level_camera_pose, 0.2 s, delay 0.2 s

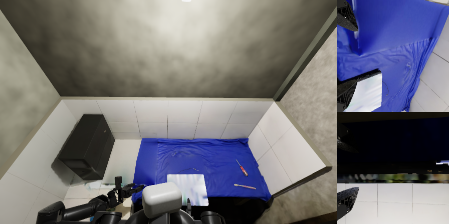R 172 1351 298, 1 0 100, 0 -100 0, 70. L -218 1217 377, 58 58 58, 80 -53 -28, 92. Camera 1367, 1 72 70, 100 -1 0
R543838324501500600500400500070 L445804344558558558580447472092

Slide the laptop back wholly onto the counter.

R543835308500505600500400505070
